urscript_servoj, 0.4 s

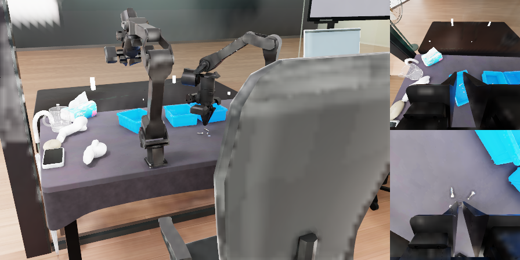R joints 44 92 58 -54 0 1, 194 -39 47, 2 3 -100, 68 -73 -1, 6. L joints 0 69 73 -43 0 1, 354 231 278, 77 0 -64, -1 -100 -1, 12. Camera -1027 516 521, 86 -36 -35, -38 -92 0
servoj([0.7752, 1.6030, 1.0118, -0.9429, -0.0030, 0.0260]) # right
rq_move(236) # right
servoj([-0.0014, 1.2106, 1.2724, -0.7506, 0.0032, 0.0106]) # left
rq_move(220) # left

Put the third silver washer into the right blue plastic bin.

servoj([0.3592, 1.7039, 1.2927, -1.0432, -0.0034, 0.0223]) # right
rq_move(246) # right
rq_move(219) # left
